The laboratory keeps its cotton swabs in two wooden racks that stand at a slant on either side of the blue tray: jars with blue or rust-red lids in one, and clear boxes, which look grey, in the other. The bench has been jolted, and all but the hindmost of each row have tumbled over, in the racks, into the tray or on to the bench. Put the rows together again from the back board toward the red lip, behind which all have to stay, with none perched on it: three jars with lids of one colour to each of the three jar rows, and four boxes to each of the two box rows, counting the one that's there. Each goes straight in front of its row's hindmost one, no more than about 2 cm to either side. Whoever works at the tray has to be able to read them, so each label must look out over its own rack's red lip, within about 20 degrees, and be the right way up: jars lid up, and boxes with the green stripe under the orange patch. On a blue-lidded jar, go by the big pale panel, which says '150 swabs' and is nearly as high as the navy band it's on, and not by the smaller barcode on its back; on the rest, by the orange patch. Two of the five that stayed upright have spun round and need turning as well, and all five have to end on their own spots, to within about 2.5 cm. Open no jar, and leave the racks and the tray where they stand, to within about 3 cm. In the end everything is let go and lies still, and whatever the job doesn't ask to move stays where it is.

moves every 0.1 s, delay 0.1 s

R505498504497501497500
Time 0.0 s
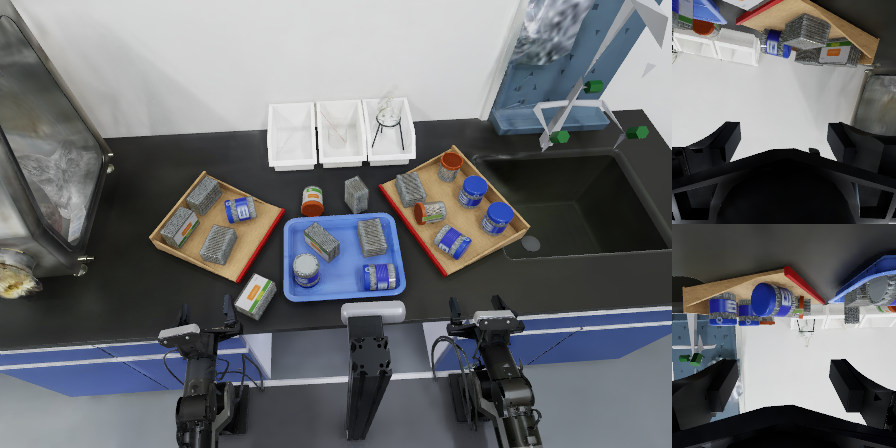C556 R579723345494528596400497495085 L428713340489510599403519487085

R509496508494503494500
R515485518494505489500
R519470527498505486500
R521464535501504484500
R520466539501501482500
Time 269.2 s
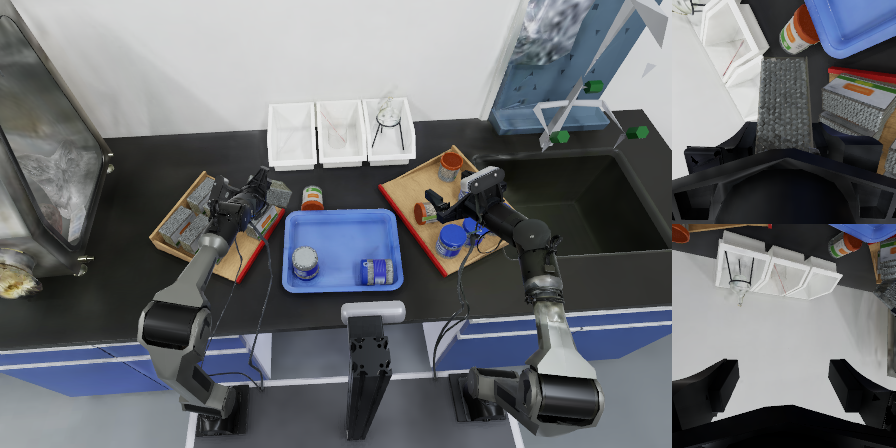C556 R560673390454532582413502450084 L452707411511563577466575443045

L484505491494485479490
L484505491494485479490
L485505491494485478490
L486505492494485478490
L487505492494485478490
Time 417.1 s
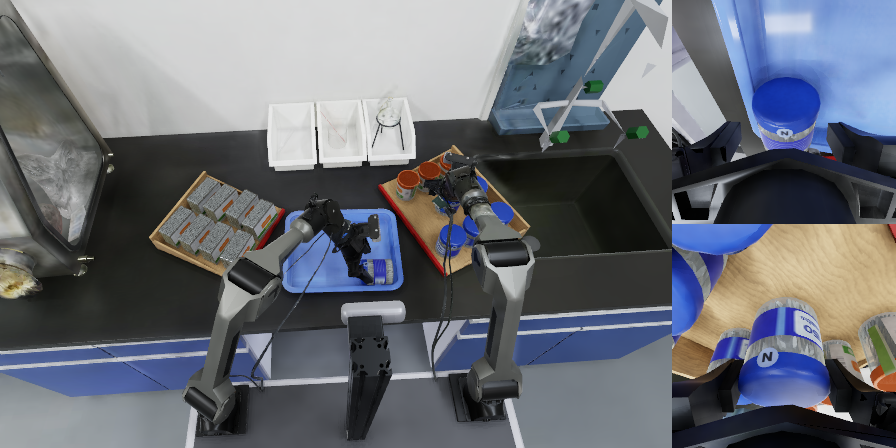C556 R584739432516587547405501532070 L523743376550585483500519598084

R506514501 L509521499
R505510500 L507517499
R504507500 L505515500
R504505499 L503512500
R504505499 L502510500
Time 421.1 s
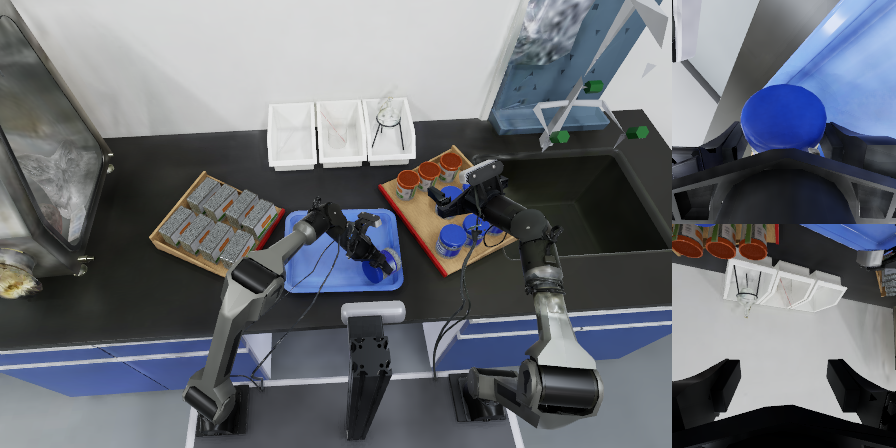C556 R561675392457540581412502452080 L529742375561577482445557561068

R494500501502498506500 L500486506496492497490
R494500501502498506500 L500485506496492497490
R494500501503498507500 L500486506495492497490
R494500501502498507500 L500486506495491497490
R494501503501498507500 L500486505497493497490
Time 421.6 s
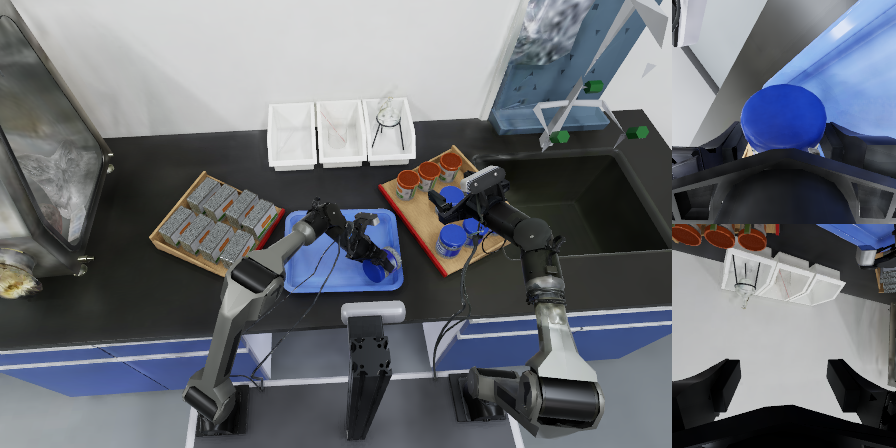C556 R561673389456534583413507451080 L530742376563576483440561551068

R495502506499499508500 L499487505499496497490
R496504508498499508500 L499486504500498497490
R496505509497499508500 L499485505500498497490
R495505509497499508500 L499485504500498497490
R495505509497499508500 L500487503
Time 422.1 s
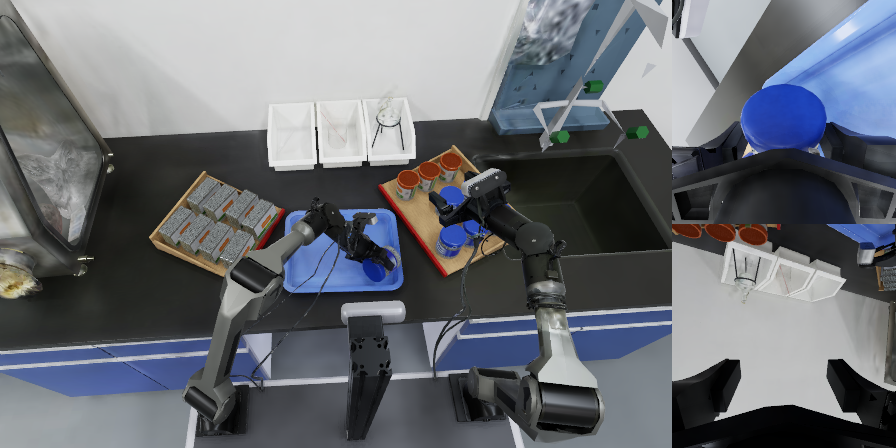C556 R561672388455533583413508451080 L529741377564575484438563548068

R496505508497499507500 L500491502
R496504506498499505500 L501495500
R497502503499499503500 L501498499
R498500501
hold
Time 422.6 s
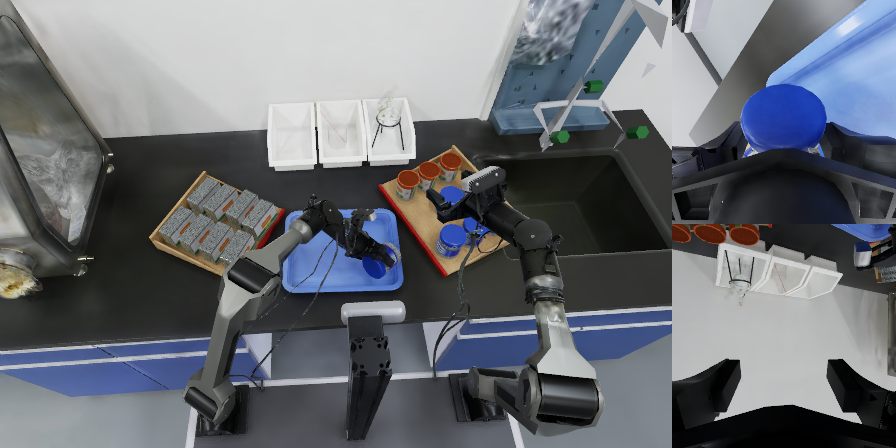C556 R560673390453532582413501450080 L529739377565574485439563548068

hold
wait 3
L500499500497496500490
L501499501494493500490
L502498502490488500490
L501499503487485499490
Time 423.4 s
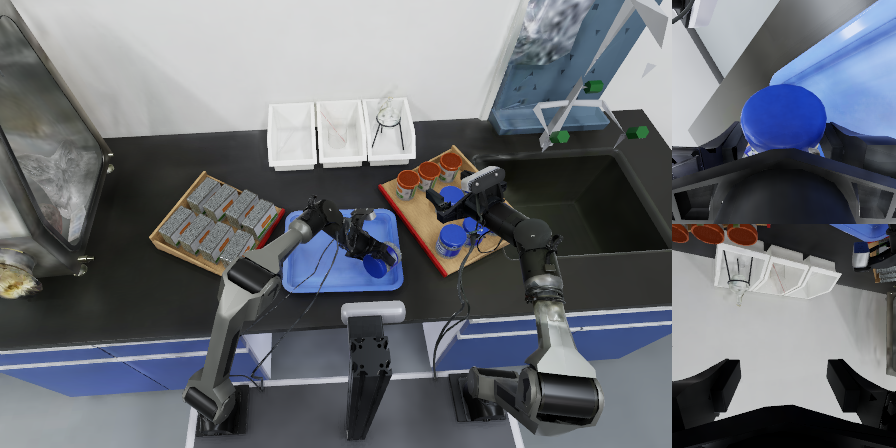C556 R560673390453532582413501450080 L530738377566573485437565542068

L501499505485482499490
L500500506484481499490
L500501507484480499490
L500501507484480499490
L501500507483480499490
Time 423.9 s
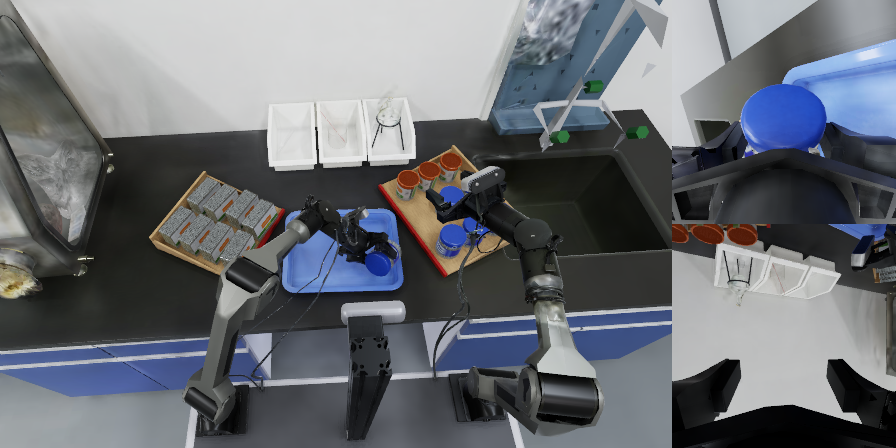C556 R560673390453532582413501450080 L531737378571569486432572512068

L501500507483480499490
L500500507482480499490
L499500507482481499490
L499500507482481499490
L499500507482481499490
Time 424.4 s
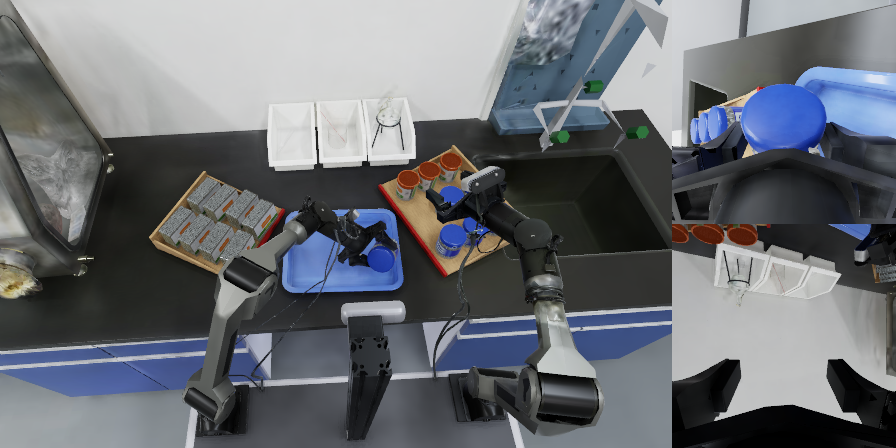C556 R560673390453532582413501450080 L531735380576564490436572473068

L499500507482481498490
L498501507482481498490
L498501508481481498490
L498501508481482498490
L498500508481482498490
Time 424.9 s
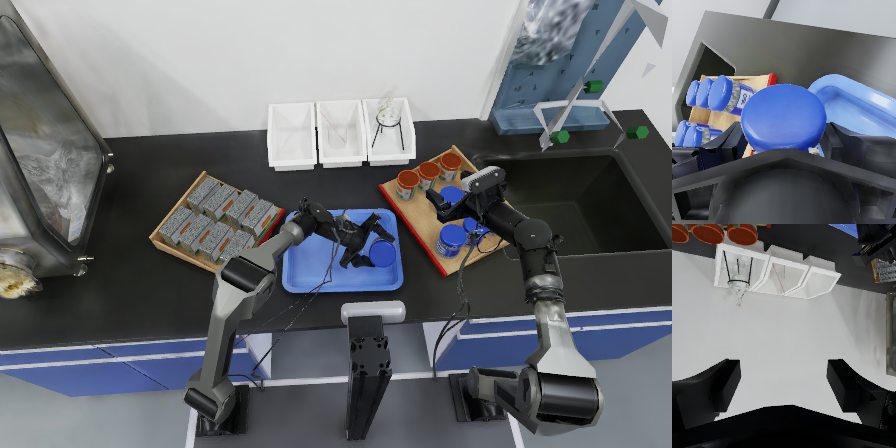C556 R560673390453532582413501450080 L532735382580560495448565444068

L497501507481482498490
L497501507480483498490
L497501507480483497490
L497501507480483497490
L497502507480483497490
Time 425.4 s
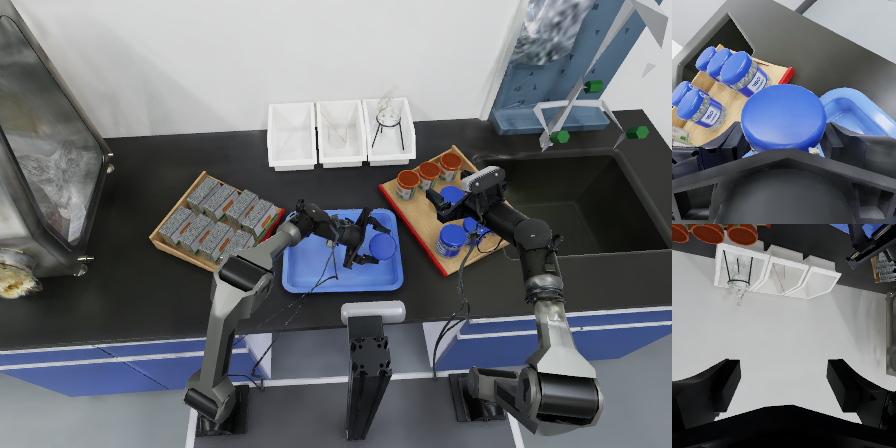C556 R560673390453532582413501450080 L531734385583556501467549419068

L497502507479483497490
L496501507479483497490
L496501507479483497490
L495501507479484496490
L495501507480484496490
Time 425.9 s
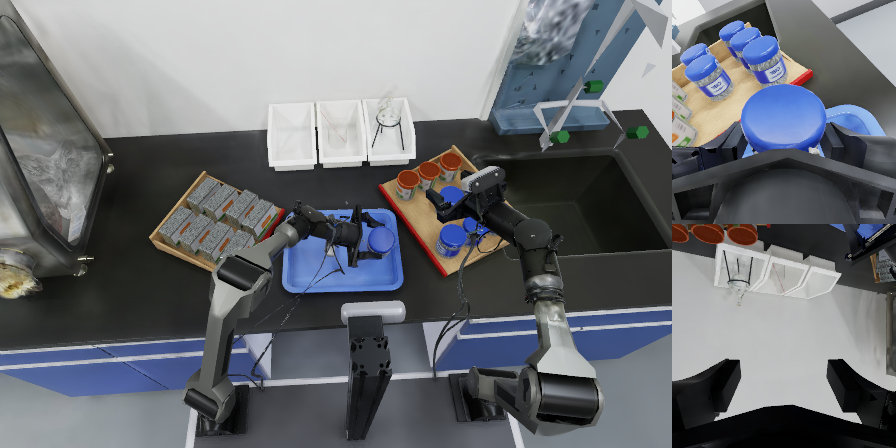C556 R560673390453532582413501450080 L530733389585553508494524403068

L495501506480485496490
L496501505482487496490
L496502504484489496490
L497502501489493498490
L498502499493496499490
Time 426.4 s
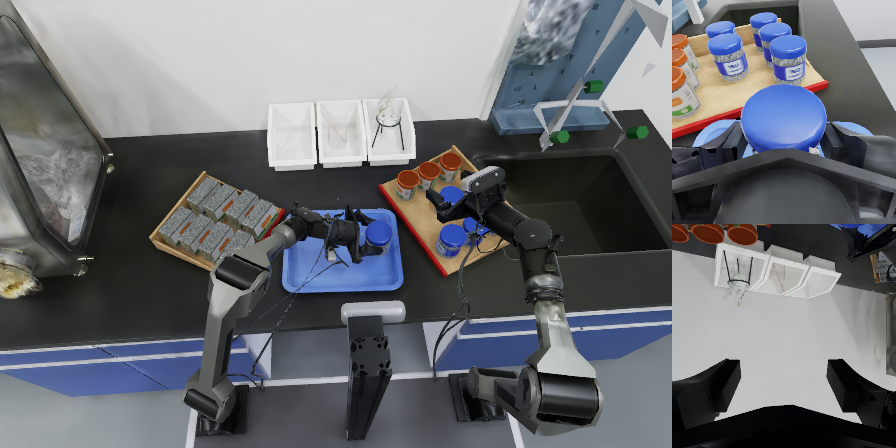C556 R560673390453532582413501450080 L529733392586550513513504401068

L499502497496499500490
L499502496
L499502496
L499502496
L500501496
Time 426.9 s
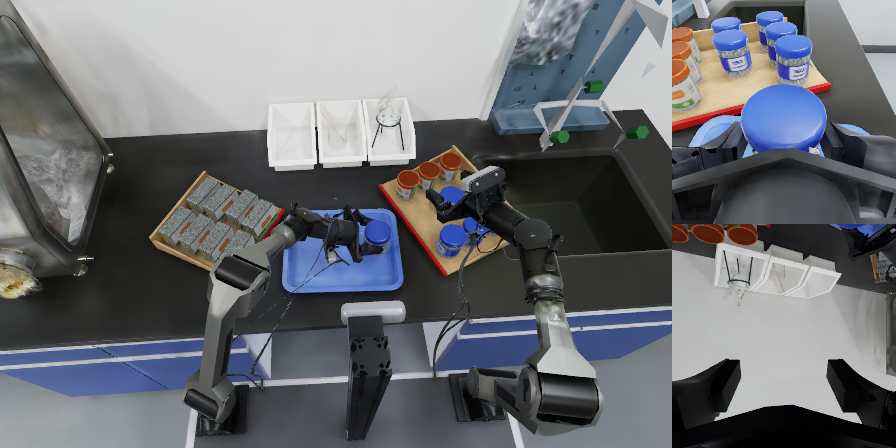C556 R560673390453532582413501450080 L529733392585550514515502401068

L500501497
L500500497
L500500497
L500500498
hold
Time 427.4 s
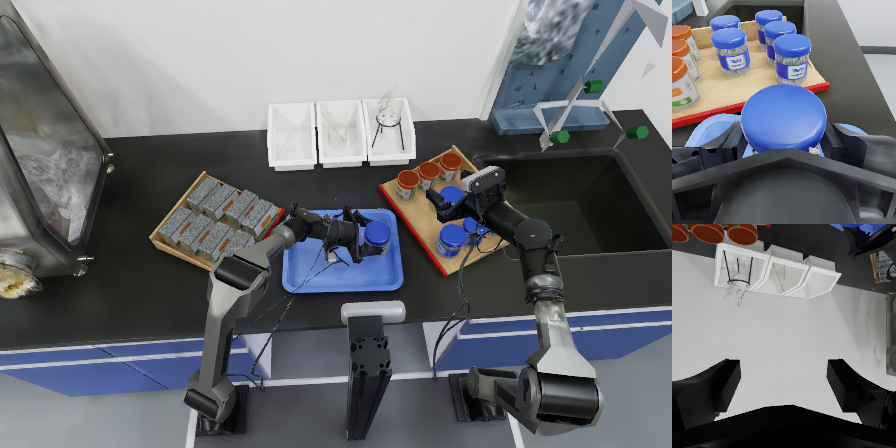C556 R560673390453532582413501450080 L529733392585550513514501401068

hold
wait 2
L500508500
L500516500
L500522500500501501490
L500526501500500502490
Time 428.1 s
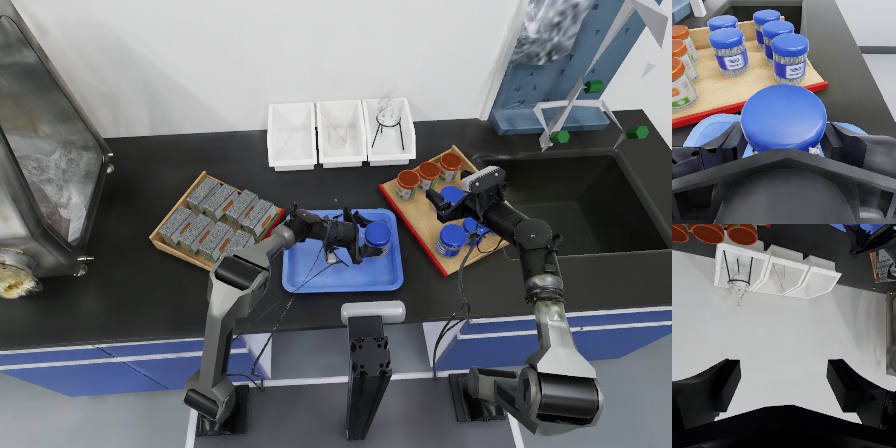C556 R560673390453532582413501450080 L529735391586550512513501401068

L500526501
L500523502
L501519502
L501517502
R495512502496498499500 L501513501
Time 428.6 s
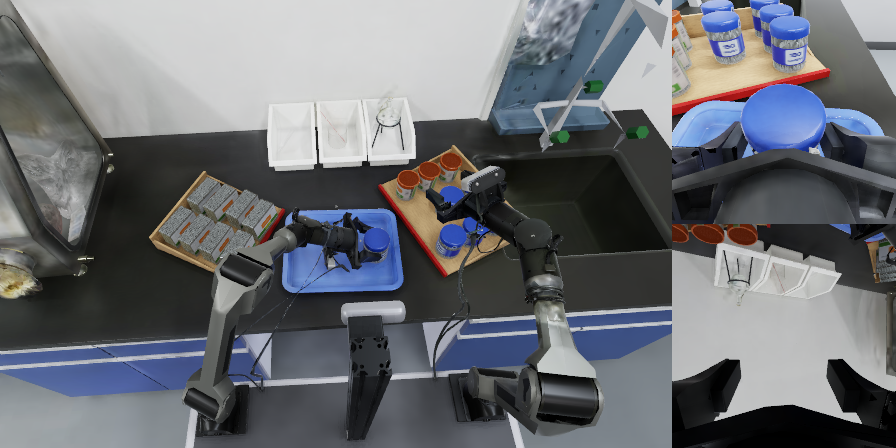C556 R560673390453532582413501450080 L529742392585551512513501401068

R490523504493496497500 L500510500
R485535505490493495500 L500508500
R481541504488492493500 L501507500
R484535502489493494500 L501507500
R484536501489493494500 L501507500500500501518
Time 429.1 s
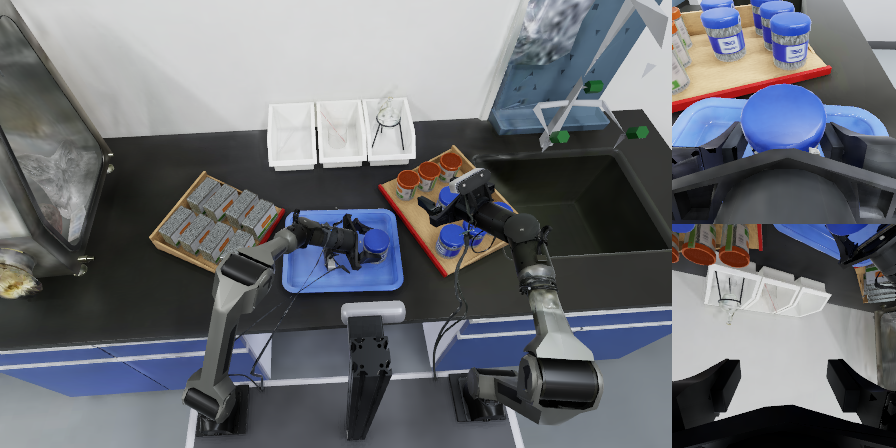C556 R555685392449544574418501443080 L529743392585551512513501401068

R482538500489492494500 L500506500500500501518
R483535500490492494500 L500504500500500501512
R482536499489491492500 L500503500
R480538498489490491500 L500503500
R483533497490491492500 L500502500
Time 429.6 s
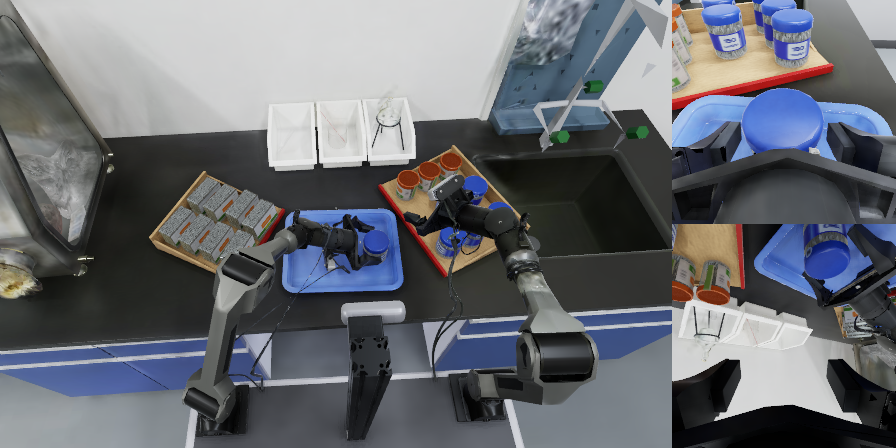C556 R549700392447559560425499434080 L528744392585551513514501401084

R482534496491490492500
R481535496491489491500
R484530496492491491500
R483531495492490490500 L493496499
R482532495492489489500 L486493498
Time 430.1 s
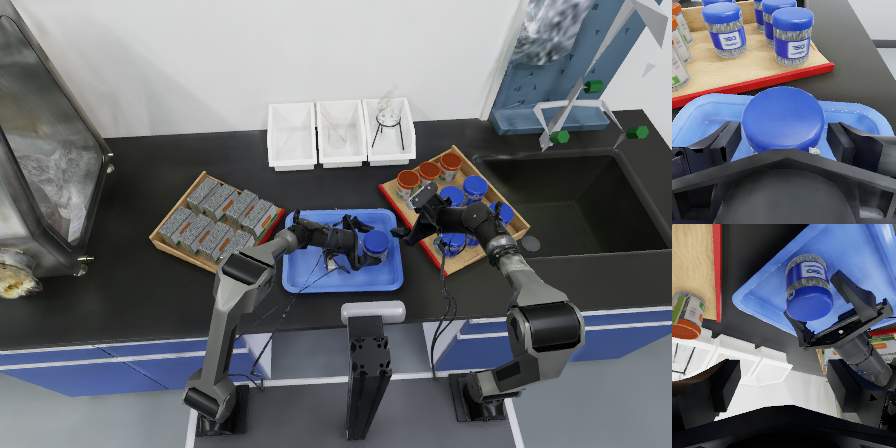C556 R542715392447572545434498425080 L528744392585552513514501401084

R485527495494490491500 L486492497
R487524495495490491500 L481485497501502500500
R488520495496491492500 L479481495503503500500
R489517495496492492500 L479481494503504500500
R491514494497493493500 L482484494503504501500
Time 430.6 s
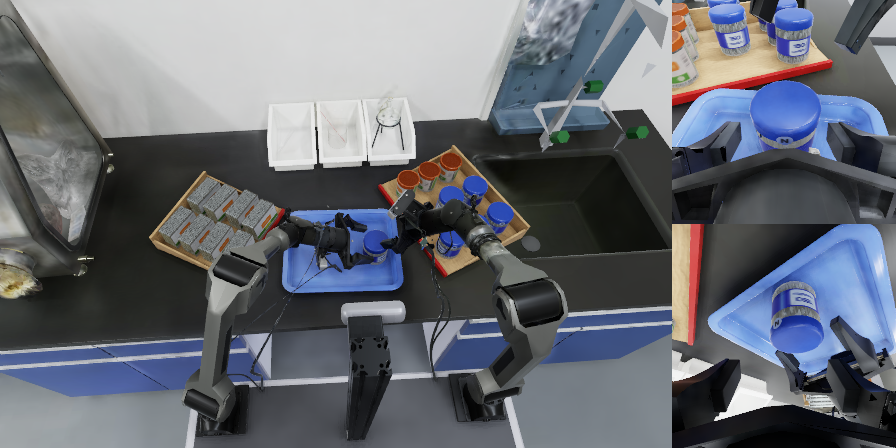C556 R536726391450580533443498418080 L522741392584552513514502401084

R495507494498495495500 L488489494502503501500
R496505495499495495500 L491491493503504501461
R496504495500495496500 L493492493504505502461
R495504495500495495500 L493492494505506502476
R495504495500495495500 L493492495506505502495
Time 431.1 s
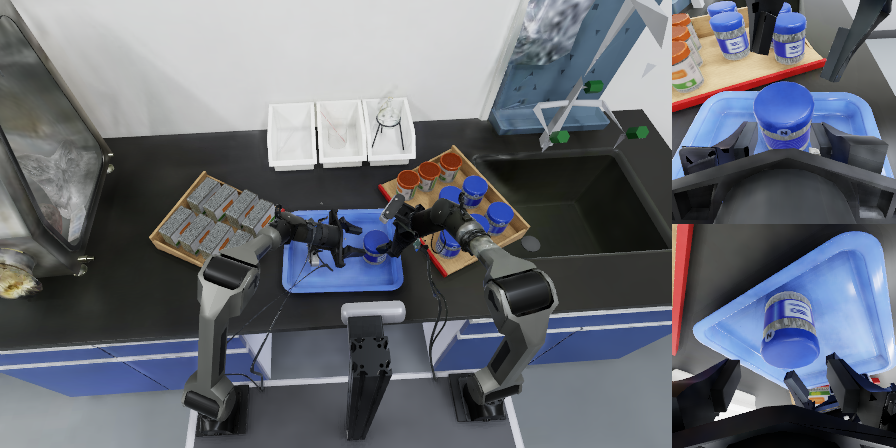C556 R534731391453584527448498415080 L518737390583554512510507401046

R496504496500495495500 L493492496506505502500
R497504495499496496500 L493491496506505502500
R498502495500496496500 L494493496505504502500
R499499495500497497500 L496495496503503501500
R500496495501498497500 L497497497
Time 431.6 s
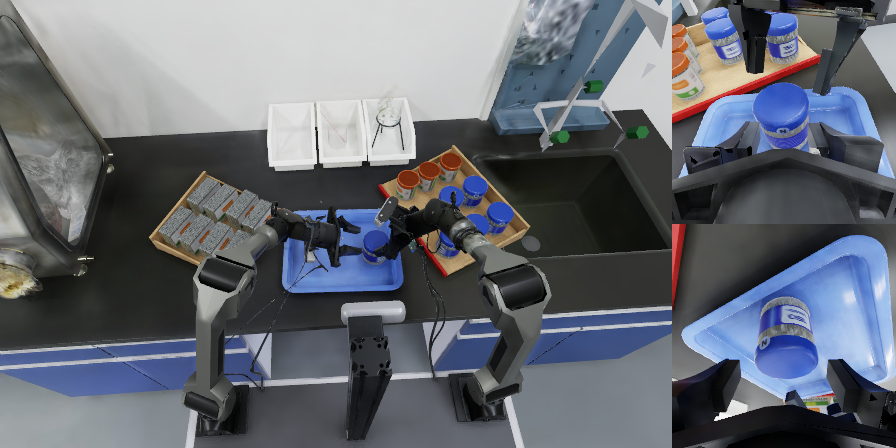C556 R532734391455586524451499413080 L516734390582555512505514401046

R500495495 L498499497
R501495495 L498499498
R501495495 L497499498
R501494496 L498499498
R500495497
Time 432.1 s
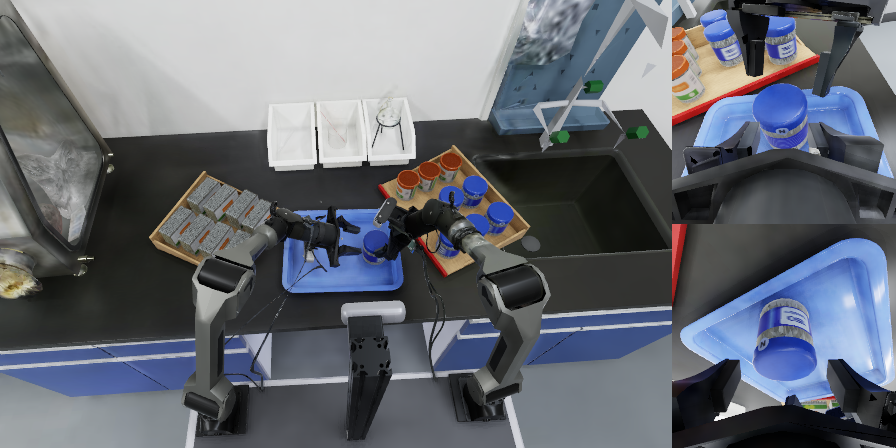C556 R532734390456587524452500412080 L516734389583555511504515401046

R500497497
hold
hold
R501502499
R501502499
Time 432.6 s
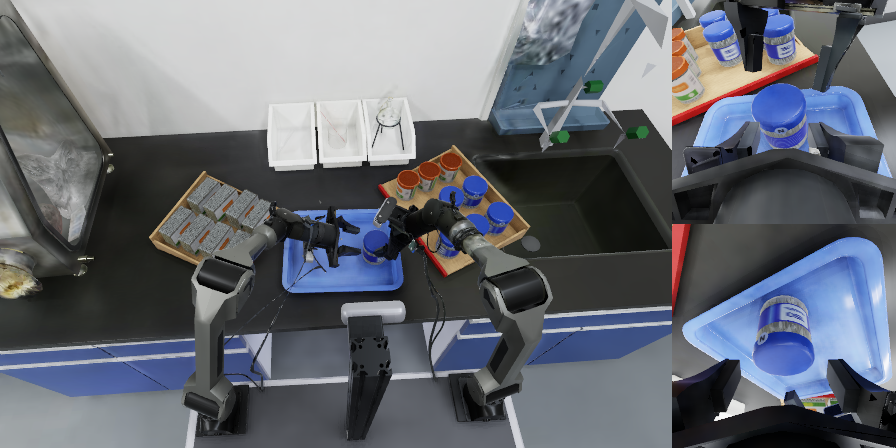C556 R532733390456587524453501412080 L516734389583555511503515401046

hold
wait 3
R496508503500501500500
R491516506500503501500
R488522509
R487525510
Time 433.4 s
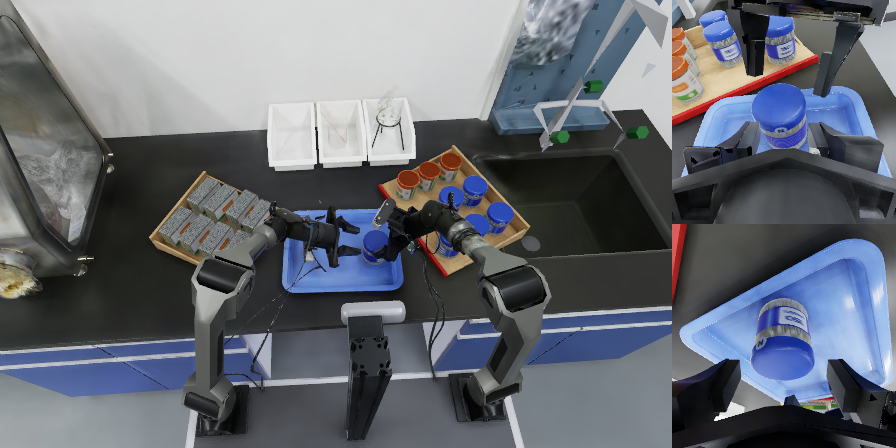C556 R531736390457587524452501412080 L516734389583555511503515401046

R488522510
R490519509
R492514508
R493511507
R495506506 L497503498503503503500
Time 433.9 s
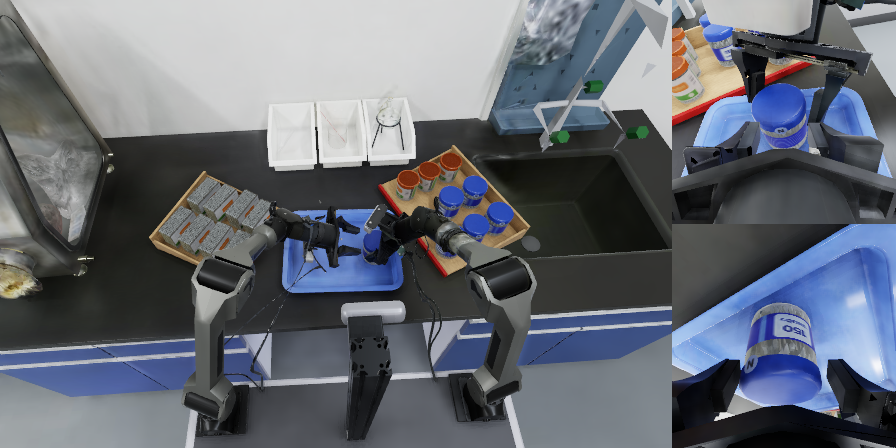C556 R527744392457587524450499413080 L516734389583555511503515401046

R496503505 L494505496506506506500
R497501504 L491508494509510509500
R498500504 L488509493511512511500
R498500504 L486510493513514512500
R498500504 L484510494515515513500
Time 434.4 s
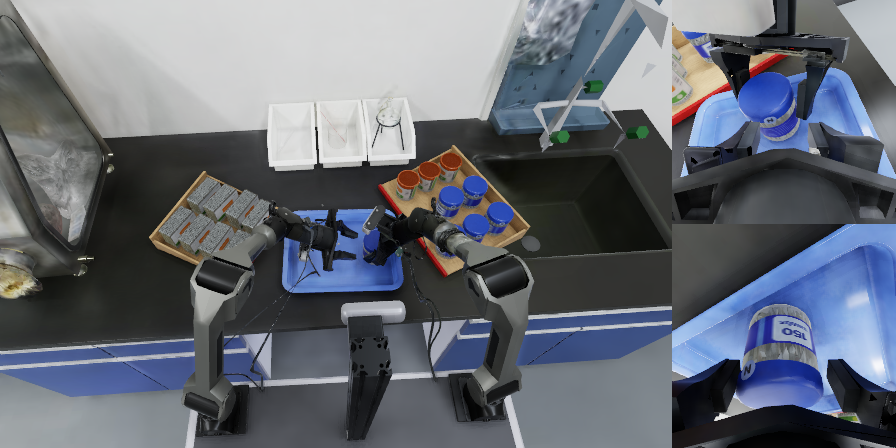C556 R527745392457587524450499413080 L512737386577564506487524404046

R498500503501500500473 L482510496516516513500
R498499503501500500473 L481510498516516514500
R499499502501499500484 L479511499515516514500
R500499502500500500484 L478510501515515515500
R500499502500500500484 L478509504515516515500
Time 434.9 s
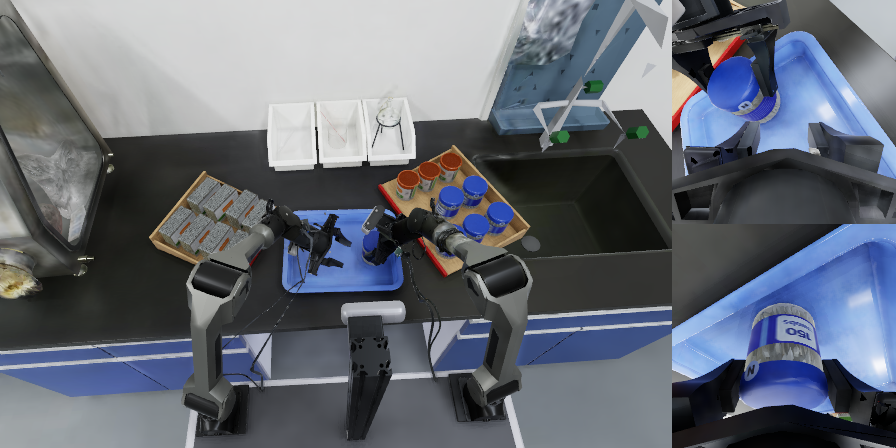C556 R526745393457587524451500413069 L505740382566575501462535414046

L477508506516516515500
R500490500 L476508507516516515500
R500481499 L475508508516516515500
R502469503500503500490 L474507510516516515500
R504458507500506501490 L473506512516516515500
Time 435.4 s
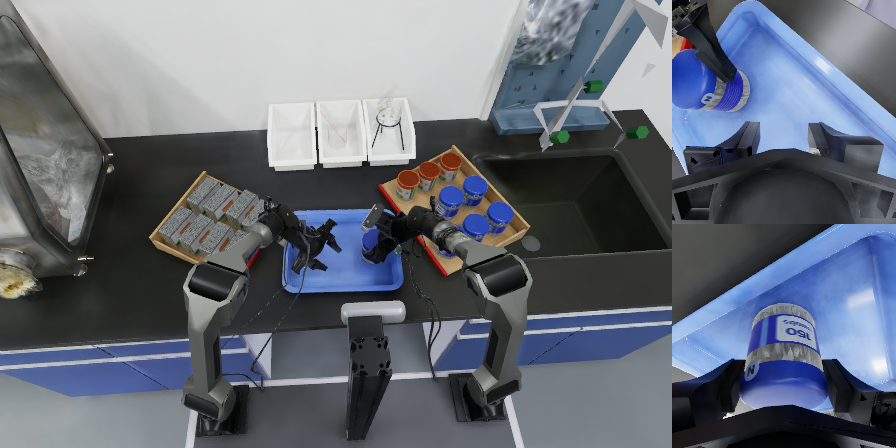C556 R526743393457587524450499413069 L496743381551586500436538433046

R503465506501506501490 L481504512512511511500
R508468510500511501490 L480503514512511511500
R512470515499517500490 L477503515514513513500
R515473519497521500490 L472502517516516516500
R518477520497523500490 L470501519516517517500
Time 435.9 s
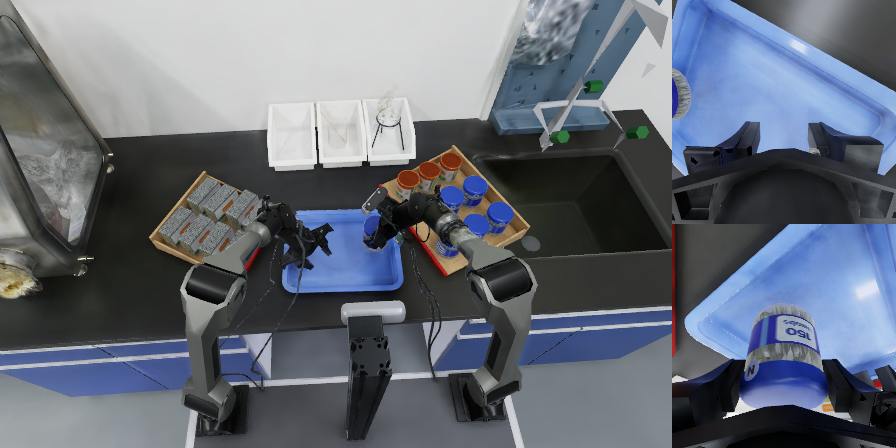C556 R527730399461588529437498423069 L487744382535593503418533454046

R520485518496525499490 L469500520516517518500
R522492517495526499490 L469499522516517518500
R524495517496527499490 L468497524516518518500
R525496517497526498490 L469495525516518518500
R526495517498526498490 L470494525515517517500
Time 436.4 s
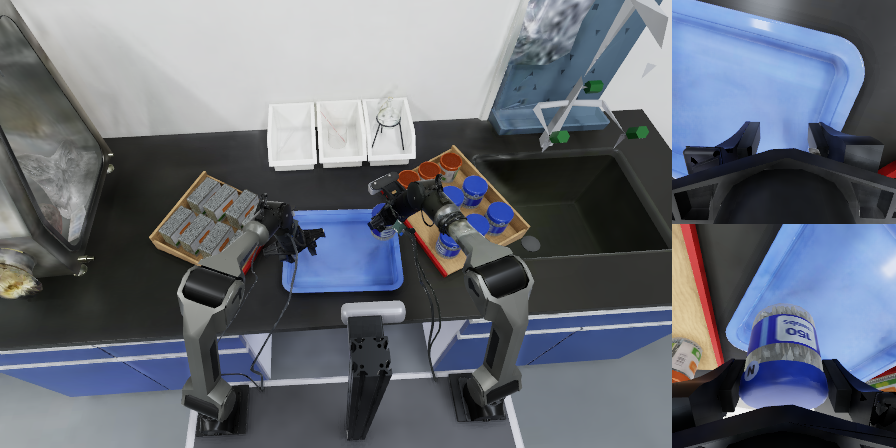C556 R533728405474591533414494449069 L475743385516598509404518479046

R527495518499527498490 L472493525515515517500
R528494518500527498490 L476493524513513514500
R529493518501527497490 L480493523512511513500
R530491518502527497490 L487495520510508509500
R530490518503527497490 L491496518509505506500
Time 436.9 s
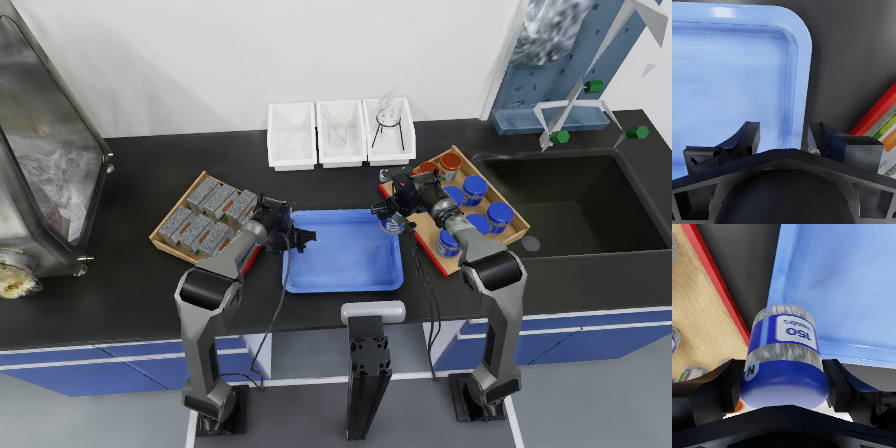C556 R541729410489593535402495483069 L467741388504599515400505495046

R530489518505527497490 L494497517508504504500
R531489518505527496490 L496498516507503504500
R532489517506526496490 L496498516507503504500
R533489516507526496490 L496498516507503503500
R534489515507526495490 L496499514506502502500
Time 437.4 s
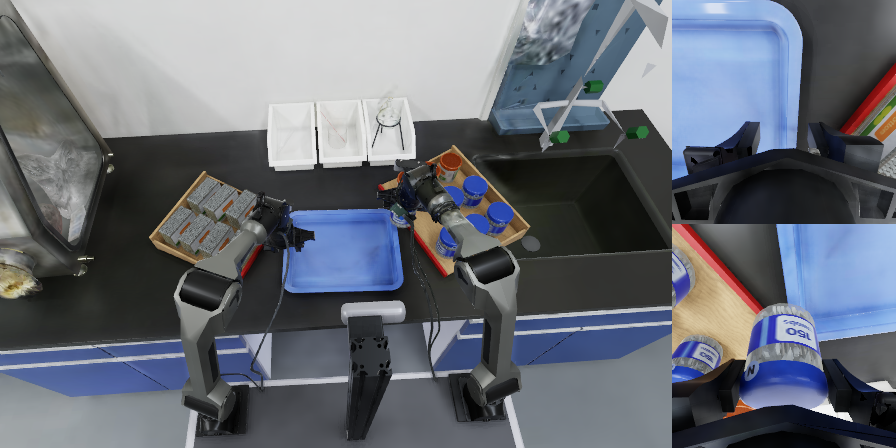C556 R549729416504593537402496520069 L466740389502598517400502497046

R535490514508526495490 L499501511504502501500
R535492511507525494490 L500501507503501501500
R533493509507522493490 L500502504
R531493508506518493490 L500502501
R525490506506512493490
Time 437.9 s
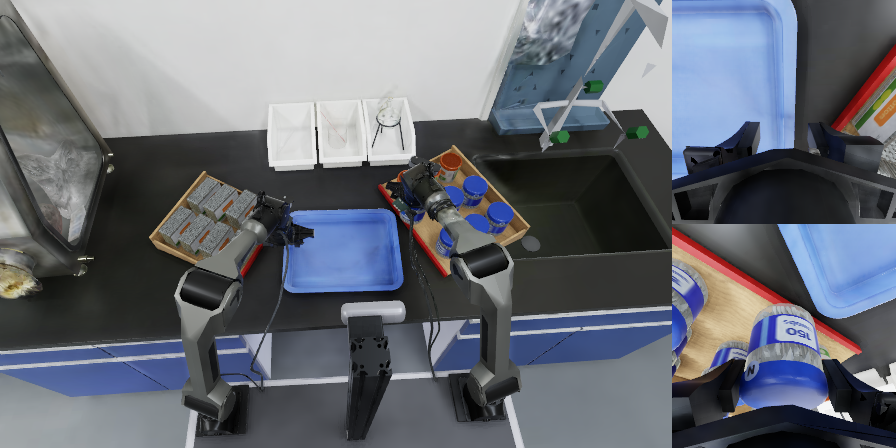C556 R557732419519591537413498550069 L466740392501598522400501499046

R523489505505509493490
R522489505505508493490
R523490504505508493490
R523491504505508493490
R524491504505508492490
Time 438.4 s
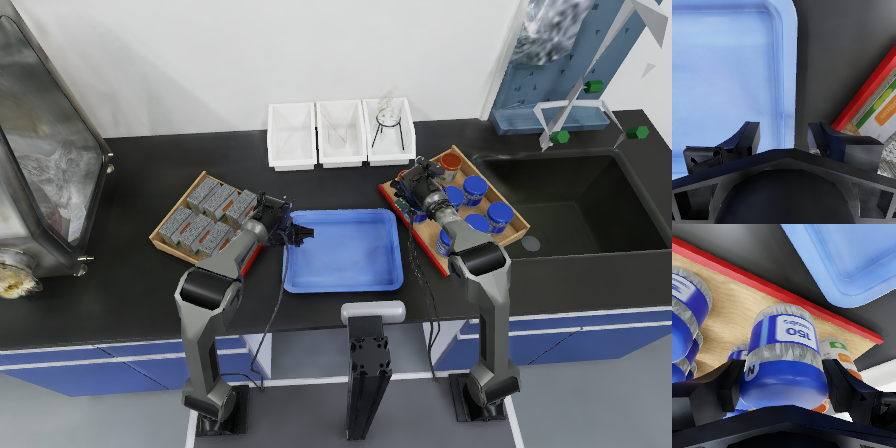C556 R559733420523590536419497559069 L466740392501598522400501499046

R524492503504508492490
R522490502503506492490
R519488502503503492490
R518486503503501493490
R517485504504501493490
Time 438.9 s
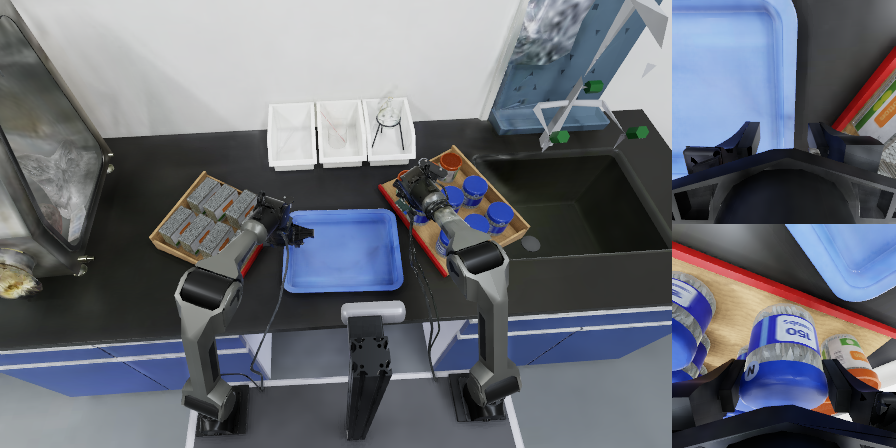C556 R561735420527590535423498564069 L466740392501598521400501498046

R517485504504501493490
R515486503503501494490
R510488502503500495490
R506491501502500497490
R502495501
